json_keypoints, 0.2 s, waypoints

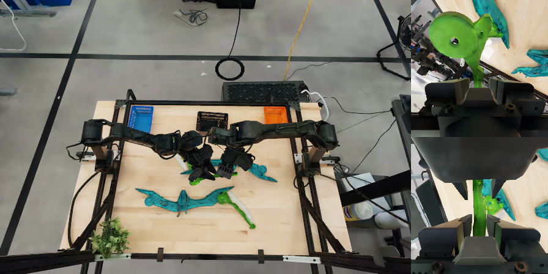R -62 -59 170, -48 25 -84, 79 -29 -54, 17. L -64 -23 148, -51 -75 -42, 80 -24 -55, 32. Camera -299 12 1035, 42 0 -91, 1 -100 1
{"right": {"points": [-4.3, -89.3, 270.8, -76.7, -53.4, 180.2, -47.4, -64.2, 160.1]}, "left": {"points": [-2.4, 66.6, 197.9, -43.6, -29.4, 133.5, -84.7, -17.1, 162.0]}}

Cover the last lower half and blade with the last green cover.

{"right": {"points": [-4.3, -89.6, 270.7, -70.0, -56.1, 175.5, -54.2, -61.9, 164.7]}, "left": {"points": [-2.4, 66.6, 197.9, -43.3, -29.5, 133.2, -85.0, -16.9, 162.2]}}
